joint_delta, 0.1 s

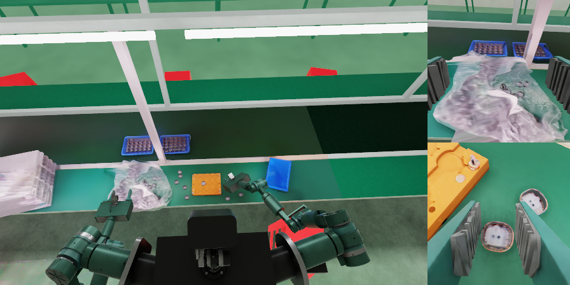R joints -76 88 76 -64 13 36 -9, 531 -118 32, 56 35 -75, 53 -85 0, 28. L joints 116 99 -91 -122 26 28 -24, 363 461 284, 93 -1 -36, 1 -100 4, 80. Camera -137 1 1440, 56 -2 -82, -5 -100 -1

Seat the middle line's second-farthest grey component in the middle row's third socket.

R505509495473489533503472 L500500500500500500500499
